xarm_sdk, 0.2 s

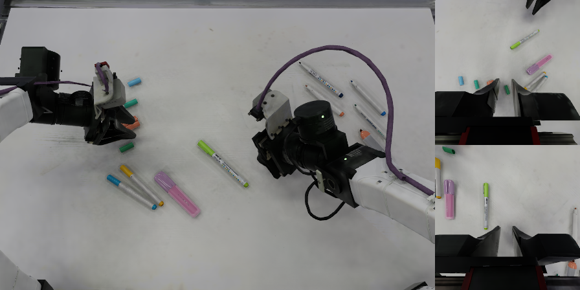R 318 -93 63, 50 54 -68, 73 -69 -2, 26. L 361 185 92, 15 -85 -50, -98 -19 2, 32. Camera 4 1 802, 41 1 -91, 1 -100 -1
right.set_servo_cartesian([318.0, -92.7, 63.2, -178.5, -47.3, 45.4])
right.set_gripper_position(237)
left.set_servo_cartesian([360.5, 184.9, 91.6, 177.6, -59.8, -77.2])
left.set_gripper_position(294)

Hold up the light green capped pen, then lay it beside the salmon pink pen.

right.set_servo_cartesian([310.6, -57.2, 78.4, -179.5, -52.1, 45.3])
right.set_gripper_position(235)
left.set_servo_cartesian([350.9, 179.0, 102.4, 178.0, -60.5, -79.1])
left.set_gripper_position(299)
